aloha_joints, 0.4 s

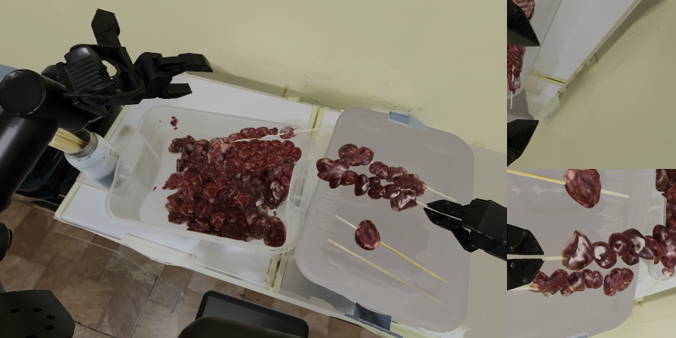R joints -2 -46 -12 -134 24 35 88, 435 -299 288, 46 33 -82, 89 -19 42, 3. L joints -32 65 -13 -104 148 31 50, 572 286 371, 69 -42 -59, 24 -64 73, 84. Camera 155 26 862, 41 13 -90, 29 -96 0
[-0.562, 1.131, -0.234, -1.809, 2.578, 0.536, 0.870, 0.82, -0.030, -0.806, -0.212, -2.332, 0.423, 0.610, 1.536, 0.03]

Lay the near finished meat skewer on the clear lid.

[-0.562, 1.131, -0.234, -1.809, 2.578, 0.536, 0.870, 0.83, 0.237, -0.795, -0.424, -2.257, 0.355, 0.471, 1.444, 0.00]
